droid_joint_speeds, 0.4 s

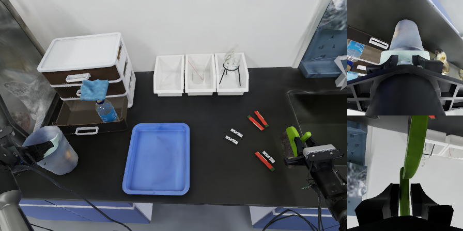R joints -29 80 -26 -49 -48 20, 362 -355 200, 98 10 -18, -13 98 -16, 16. L joints 42 71 -77 -2 70 2, 228 490 298, 42 34 -84, -63 78 -1, 26. Camera -8 -4 852, 58 11 -81, 7 -99 -9

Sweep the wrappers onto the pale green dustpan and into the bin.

[0.01, 0.00, 0.00, 0.02, 0.01, -0.02, 0.88, -0.08, -0.40, 0.34, -0.15, -0.35, 0.19, 1.00]
